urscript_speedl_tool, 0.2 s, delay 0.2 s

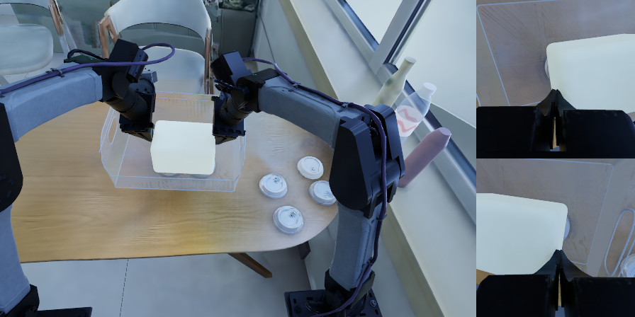R 14 557 528, -26 86 44, 96 22 15, 0. L -158 559 522, 24 87 44, 97 -22 -8, 0. Camera 679, 9 76 64, 99 -12 0

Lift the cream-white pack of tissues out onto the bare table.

speedl(in_tool([0.001, -0.001, 0.003, 0.00, 0.00, 0.00]), a=5) # right
rq_move(255) # right
speedl(in_tool([0.005, -0.005, 0.002, 0.01, 0.01, 0.00]), a=5) # left
rq_move(255) # left
